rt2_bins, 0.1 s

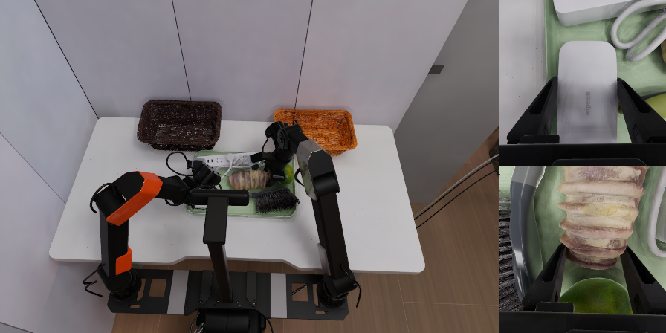R 359 -119 30, -5 33 -94, 99 15 0, 57. L 317 106 36, 63 -1 -77, -3 -100 -1, 61. Camera -305 -75 1090, 56 1 -83, 3 -100 0

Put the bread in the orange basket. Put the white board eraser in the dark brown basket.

0 122 125 139 128 128 128 212 127 133 139 129 128 128 203
